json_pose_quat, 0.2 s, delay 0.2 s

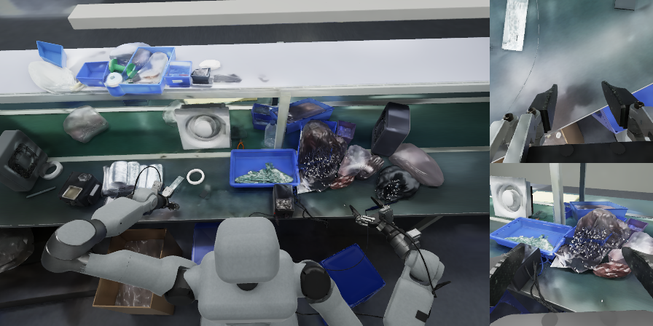R 294 -464 320, 90 34 -27, 35 -94 0, 100. L 418 366 69, 32 -12 -94, -38 -92 -1, 49. Camera -163 -5 1275, 57 0 -82, -2 -100 -2
{"right": {"position": [0.294, -0.464, 0.320], "rotation": [0.107, -0.784, -0.143, -0.595], "gripper": 0.100}, "left": {"position": [0.418, 0.366, 0.069], "rotation": [0.030, 0.965, -0.194, 0.173], "gripper": 0.049}}

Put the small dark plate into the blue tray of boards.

{"left": {"position": [0.492, 0.271, 0.055], "rotation": [0.041, 0.951, -0.256, 0.169], "gripper": 0.050}}
